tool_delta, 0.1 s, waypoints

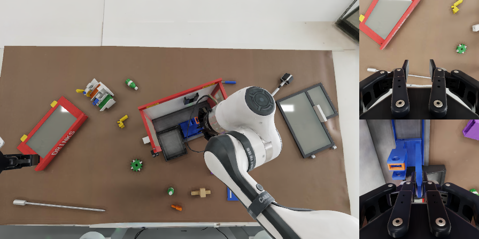R 93 731 72, -24 97 -7, 32 1 -95, 11. L -397 549 -32, 0 100 0, 100 0 6, 38. Camera 890, 2 99 14, 100 -2 0

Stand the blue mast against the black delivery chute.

R488500506500500500489 L500500500501499500501
